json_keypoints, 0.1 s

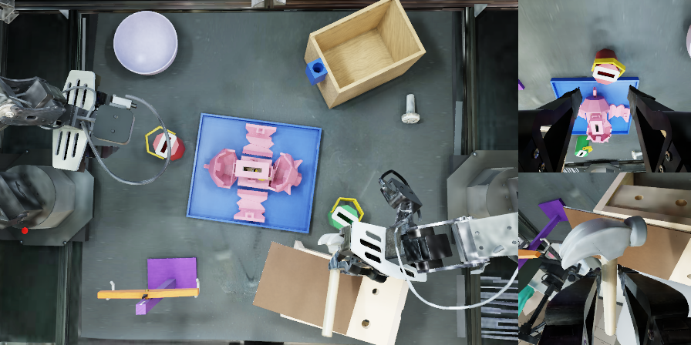R -108 -117 213, -25 56 -79, -38 -81 -45, 15. L 113 264 182, -4 -26 -96, 99 -14 0, 46. Camera 0 -8 853, 7 3 -100, 1 -100 -3
{"right": {"points": [-77.4, -184.2, 307.3, -101.1, -102.9, 220.5, -114.1, -130.8, 204.8]}, "left": {"points": [117.9, 295.6, 298.0, 146.1, 259.3, 182.2, 80.3, 268.6, 182.4]}}

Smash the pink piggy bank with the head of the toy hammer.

{"right": {"points": [-100.8, -186.1, 316.9, -129.6, -131.7, 213.4, -136.4, -149.6, 207.8]}, "left": {"points": [117.8, 295.5, 298.1, 145.5, 259.3, 182.3, 80.7, 268.5, 182.4]}}
